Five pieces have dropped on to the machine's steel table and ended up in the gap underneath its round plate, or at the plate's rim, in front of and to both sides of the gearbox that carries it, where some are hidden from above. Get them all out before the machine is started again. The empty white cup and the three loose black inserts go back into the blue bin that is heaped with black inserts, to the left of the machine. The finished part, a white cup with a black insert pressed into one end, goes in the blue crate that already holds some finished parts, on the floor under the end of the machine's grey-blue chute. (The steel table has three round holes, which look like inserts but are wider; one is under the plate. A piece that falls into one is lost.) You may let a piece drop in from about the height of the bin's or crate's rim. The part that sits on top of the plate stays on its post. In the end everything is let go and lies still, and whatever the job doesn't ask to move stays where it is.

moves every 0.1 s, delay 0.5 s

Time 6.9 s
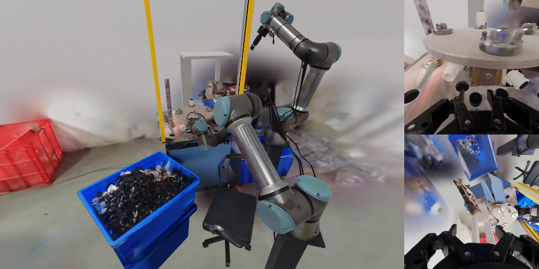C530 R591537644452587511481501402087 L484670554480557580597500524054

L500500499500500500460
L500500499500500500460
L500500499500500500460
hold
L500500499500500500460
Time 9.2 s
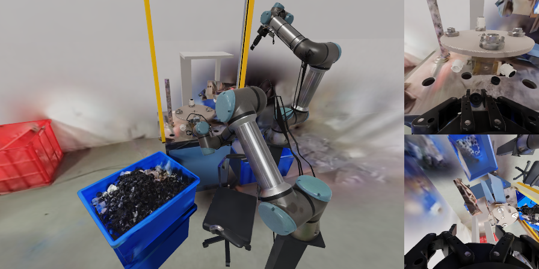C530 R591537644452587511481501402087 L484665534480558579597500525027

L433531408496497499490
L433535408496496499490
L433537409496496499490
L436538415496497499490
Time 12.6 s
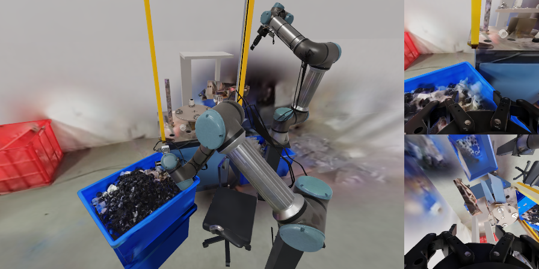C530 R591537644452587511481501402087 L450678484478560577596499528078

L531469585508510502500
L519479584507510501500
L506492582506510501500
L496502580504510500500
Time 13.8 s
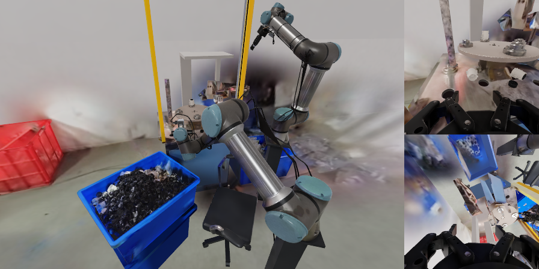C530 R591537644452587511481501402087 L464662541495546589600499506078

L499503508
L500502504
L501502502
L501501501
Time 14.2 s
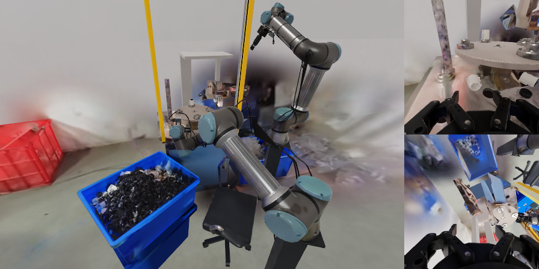C530 R591537644452587511481501402087 L461664553500544590600499500078

hold
hold
hold
hold
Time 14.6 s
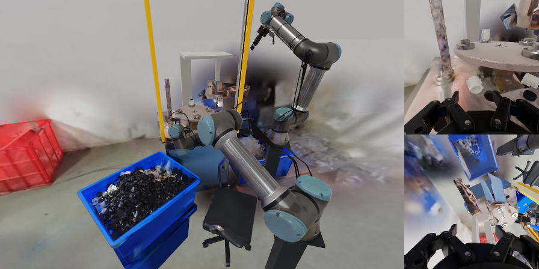C530 R591537644452587511481501402087 L461664555501544590600499499078

hold
L500501504
L500502508
L500505517
L500507525
L500508531
L501509534
L501509533
L501509530
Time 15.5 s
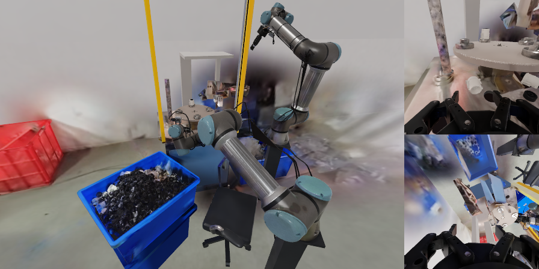C530 R591537644452587511481501402087 L461665556502544590600499498078

L500507524
L500506519
L500504512
L500502507
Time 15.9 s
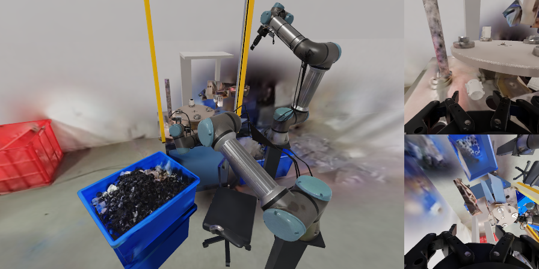C530 R591537644452587511481501402087 L461667564502544590600499498078

L499501504
hold
hold
hold
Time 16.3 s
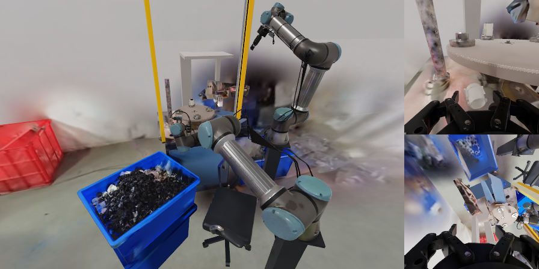C530 R591537644452587511481501402087 L461669569502544590600499498078

hold
hold
hold
L500500499500500500460
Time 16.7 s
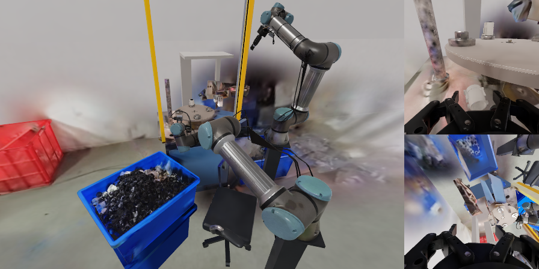C530 R591537644452587511481501402087 L461669570502544590600499499078

L500499499500500500460
L500499499500500500460
L500499499
L500499500500500500460
L500498500500500501460
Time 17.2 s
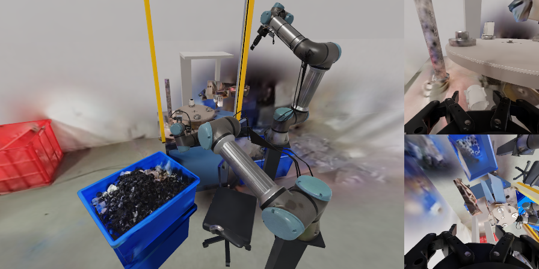C530 R591537644452587511481501402087 L461669570501544590600499499078

L500498500500500501461
L500498500500500501463
L500498500500500500464
L500499501500500500464
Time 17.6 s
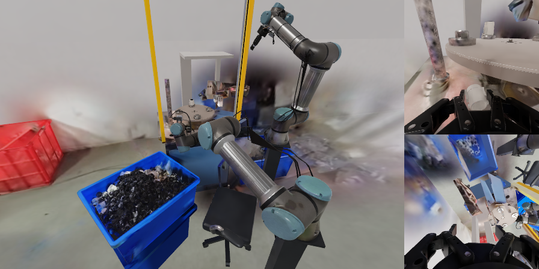C530 R591537644452587511481501402087 L461669570502544590600499499039

L501500501500500500464
hold
hold
hold
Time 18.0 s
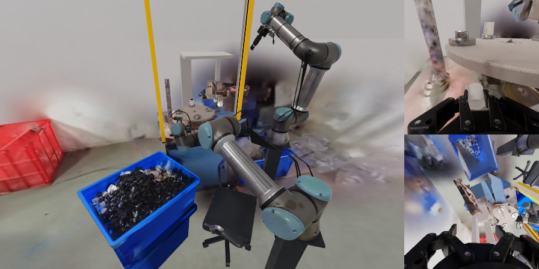C530 R591537644452587511481501402087 L461669570501544590600500499037

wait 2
L499499498
L499497496
L499494489
L499491482
L499487468
L499485458500499500490
L502483444499496500490
L505481434499493500490
L507481423497490500490
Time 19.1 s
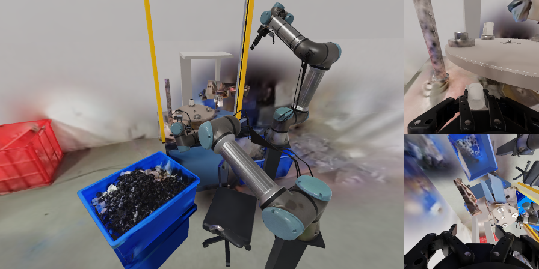C530 R591537644452587511481501402087 L462668569501544590600500499037

L508482415497488500490
L504491407495487499490
L499500402494488499490
L492514397493489499490
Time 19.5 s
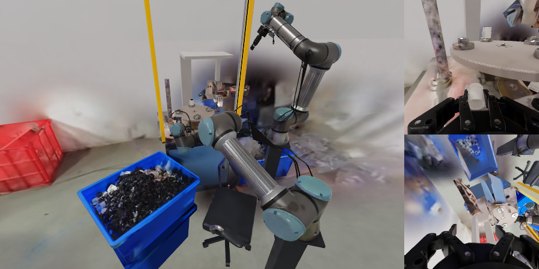C530 R591537644452587511481501402087 L462665559500545589600500500037

L486524394492490499490
L481532391492490499490
L479536390492491498490
L477539390491491498490
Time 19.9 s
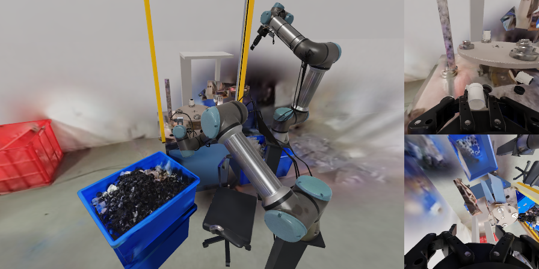C530 R591537644452587511481501402087 L464661538491547588599500510037

L477540390491491498490
L477540390491491498490
L477540390491492498490
L478538395492492498490
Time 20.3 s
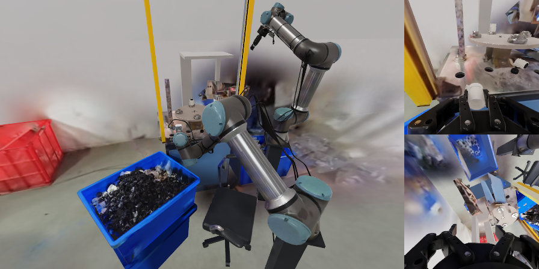C530 R591537644452587511481501402087 L460667513485553583598499519037

L479537400492493498490
L484530417494494498490
L487525434495495499490
L492517456497497499490
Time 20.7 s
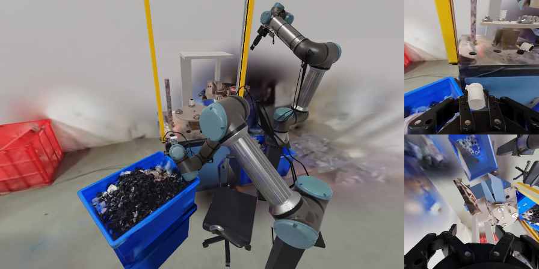C530 R591537644452587511481501402087 L455677487480560578597499526037

L496512473498498499490
L498508485
L500505492
L501504495
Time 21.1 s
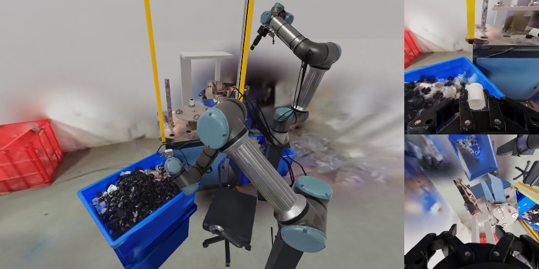C530 R591537644452587511481501402087 L450684465476564573595500531037

L501503497
L501503498
L501502499
hold
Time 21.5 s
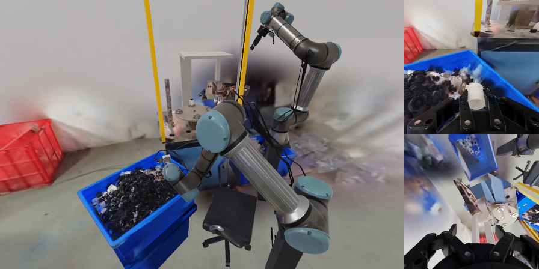C530 R591537644452587511481501402087 L449687459475565572594500533037

hold
hold
hold
L500499500500500501520
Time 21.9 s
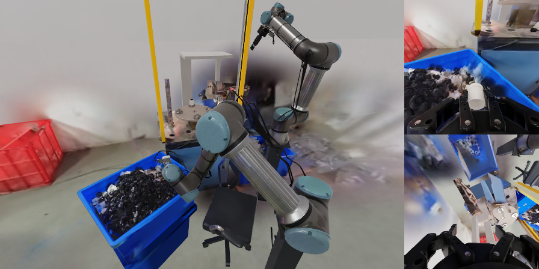C530 R591537644452587511481501402087 L449687458475566571594499533037

L500498500500500501520
L500498500500500501520
L500498500500500500520
L503496505500500500528
L506494511500499500513
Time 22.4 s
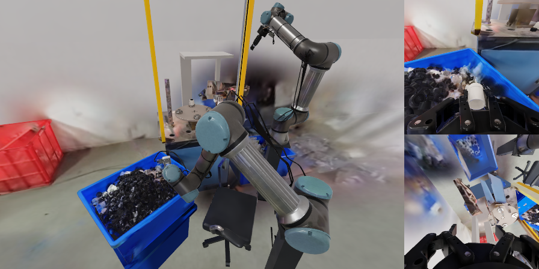C530 R591537644452587511481501402087 L450688458475566571594499533037

L516488524501498501510
L525482535502497501510
L537475551504496502500
L548469564505495502500
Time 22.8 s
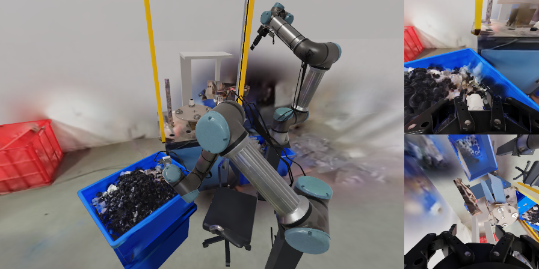C530 R591537644452587511481501402087 L450687458475566571594500533057

L556468574505494503500
L562468581506493503500
L565471586506493503500
L568474588506493503500
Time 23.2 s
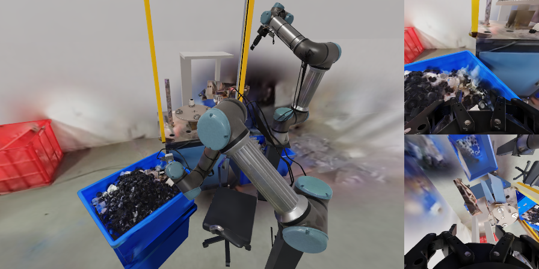C530 R591537644452587511481501402087 L455684466473565571594500535066

L569477590507493503500
L570480590507493503500
L570481591507493503500
L570482591507492503500
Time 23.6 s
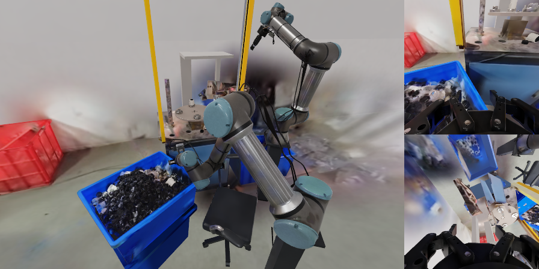C530 R591537644452587511481501402087 L467677482468561572592501539066

L571483591506492503500
L571483592506492503500
L571484592506492502500
L571484592506493502500
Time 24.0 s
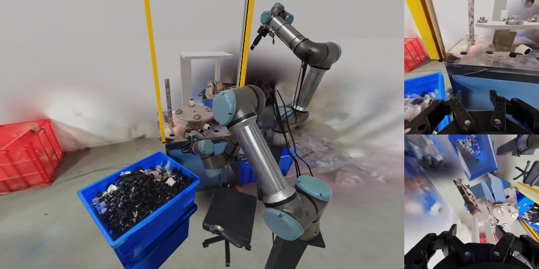C530 R591537644452587511481501402087 L483672504462557573589501545066

L565487590506492502500
L559490588506491503500
L547495578505490503500
L536499569505490502500
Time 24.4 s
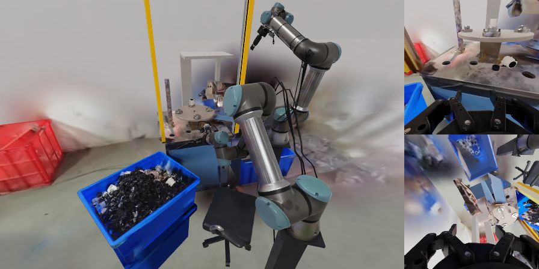C530 R591537644452587511481501402087 L499668526456552573586502551066

L523503553503491502500
L513505540502492501500
L507505525501495501500
L503504515501497500500
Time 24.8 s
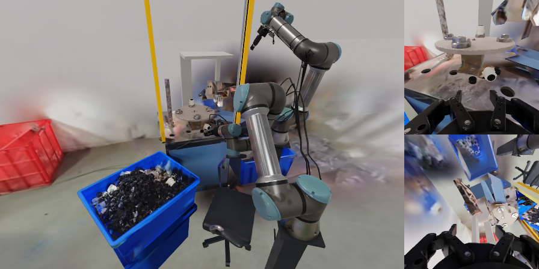C530 R591537644452587511481501402087 L514665548450547573583501556066

L501503508
L500502504
L500502502
L500502501
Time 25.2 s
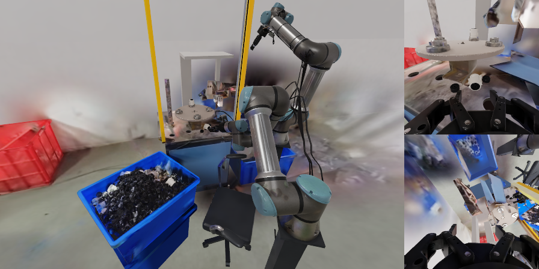C530 R591537644452587511481501402087 L519665560444544570578500562066

hold
hold
hold
hold
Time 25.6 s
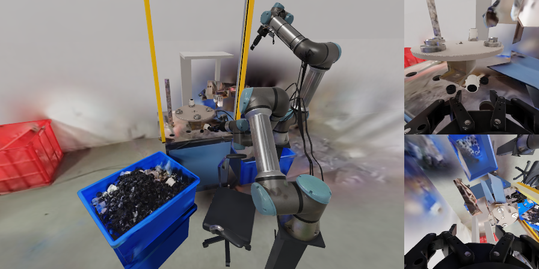C530 R591537644452587511481501402087 L519665562443544570577500563066

hold
hold
L498501502
L496502504
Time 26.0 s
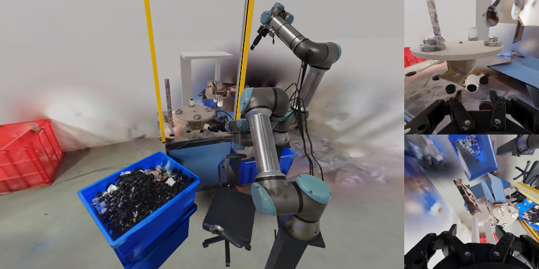C530 R591537644452587511481501402087 L519666562443544570577500563066

L492506508500501500500
L487508511500502500500
L485509514
L484508516
L485506516
L486503516
L487502515
L487501515
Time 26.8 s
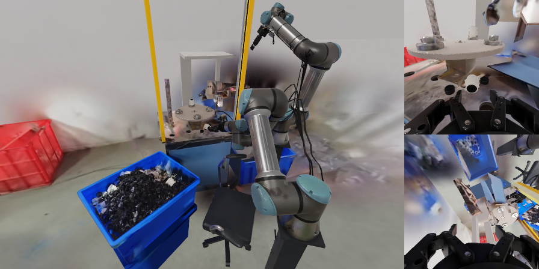C530 R591537644452587511481501402087 L517667564444544570578500563066

L487500515
L488500514
L490500512
L492500510
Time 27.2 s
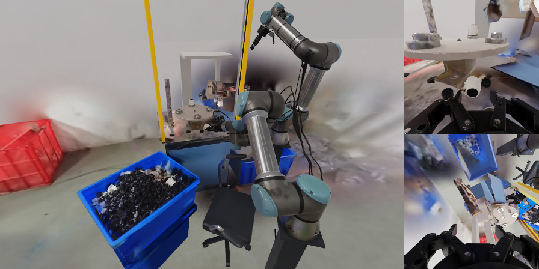C530 R591537644452587511481501402087 L514669568445544571579500562066

L494500506
L496500504
L497500502
hold
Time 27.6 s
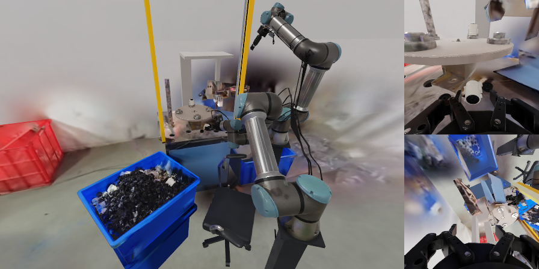C530 R591537644452587511481501402087 L511669572445544571579500562066

hold
hold
hold
hold
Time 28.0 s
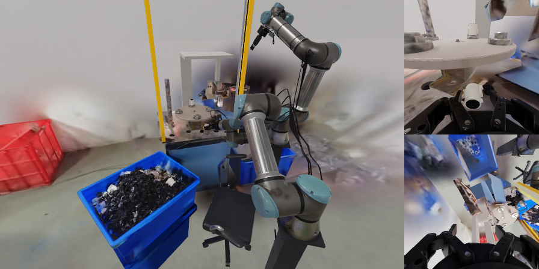C530 R591537644452587511481501402087 L510669573445544571579500562066

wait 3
L501500500500501500460
L501500500500501500460
L500499500500501500460
L500499499
L500500499500500500460
L500500499500500500460
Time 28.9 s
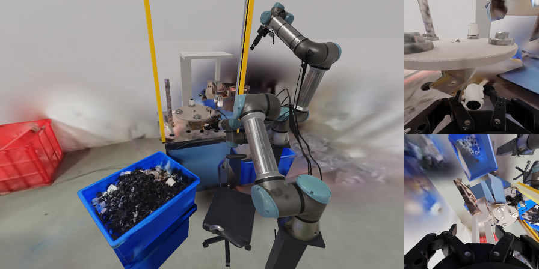C530 R591537644452587511481501402087 L509669573445544571579500562066

L500499500500500500463
L500499500500500500463
L500499500500500500463
L501498499
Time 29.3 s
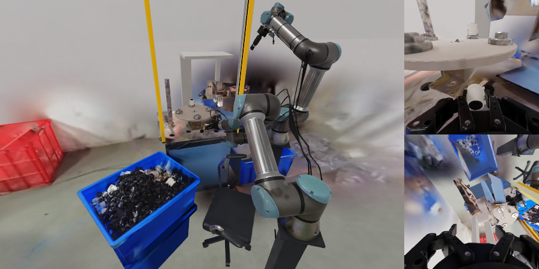C530 R591537644452587511481501402087 L509669573445544571579500561038

L502496498
L507492491
L511489485
R500503496498499500488 L519486474
R501505493497499499488 L525483464500502500490
R502512483492498499488 L532476453500507500490
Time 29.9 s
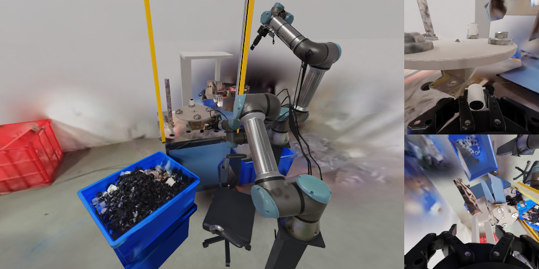C530 R591537644452587511481501402087 L509669573445544571579500561038

R503519476488496498490 L538469445501512500490
R504528463482495497500 L547457439503518501490
R505535453477493496500 L555448435505522501490
R506541444473492495500 L562440433506525502490
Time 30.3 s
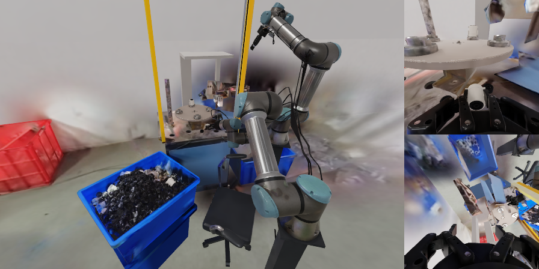C530 R591538644452587510481501402087 L512666568445544571579500561038

R506545439470491495500 L568434432508527502490
R507547435469490495500 L571431432508529502490
R507549433468490495500 L573430432509529502490
R507549432467490495500 L576430439510528502490
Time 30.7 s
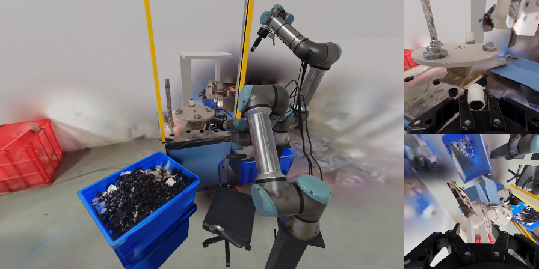C530 R592542638454589499484491402075 L522658555453544577585500552038

R507549432467490494500 L579430447510527502490
R507548432467490494500 L584430465512524502490
R507548432467490494500 L589431481512521502490
R507548432467490494500 L593432497513518502490
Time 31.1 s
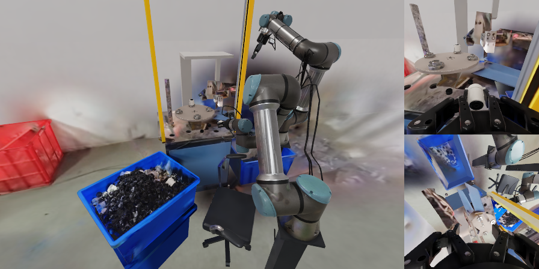C530 R594555621460587470491464407075 L540641538474537589596498529038

R507548432467490494500 L596433509514516501490
R508548432467490494500 L591437522513513501490
R508548433467490495500 L585442532512511501490
R508547434467490495500 L573450547509508501490
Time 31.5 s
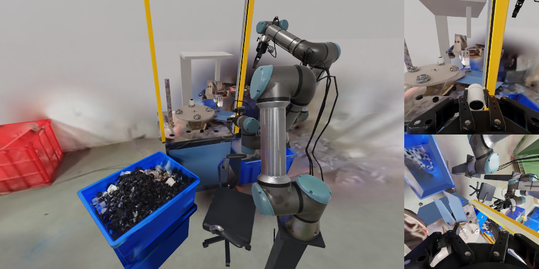C530 R595565607467579448496444418075 L557626529490530595599498511038

R508545435468491495500 L562458558507505500490
R507540442471492495500 L550467565504503500490
R506536448475493495500 L541474568
R505528460480494496500 L531481559
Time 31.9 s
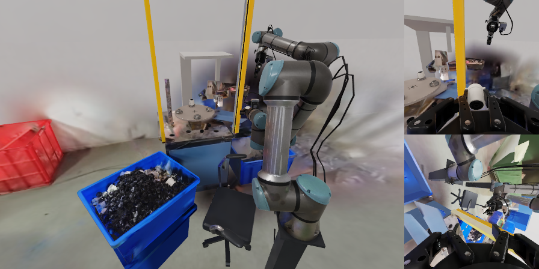C530 R597577590476563426498423436075 L579611532502520598600499498038

R503521469485495497500 L523486548
R502514480490497498500 L515492533
R501508488494498499500 L509495520
R501505494497499500500 L505498512
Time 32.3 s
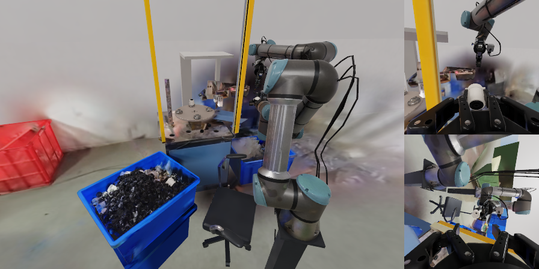C530 R599588576485543411499410457075 L593601546506514599600500494038

R500502497 L503499506
L502500504
L502500502
L501501502
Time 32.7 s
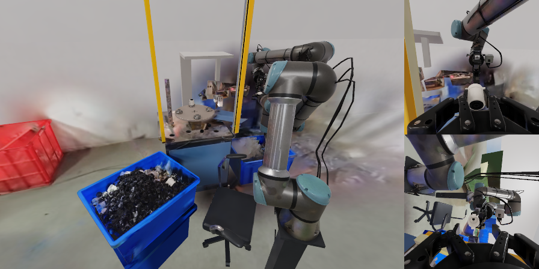C530 R600592569489532406498405468075 L598598556507514599600500493038

L501501501
hold
hold
hold
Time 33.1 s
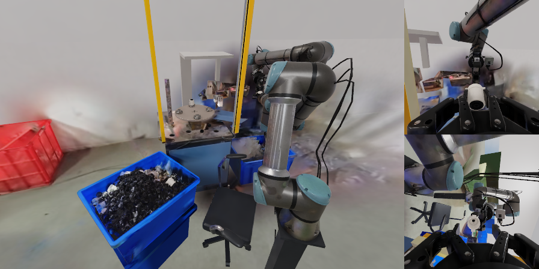C530 R600593568489531406498405469075 L599597557507514599600500493038

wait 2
R499503496
R498505492
R497510484
R495513476
R494514471
R494514468
R495513468
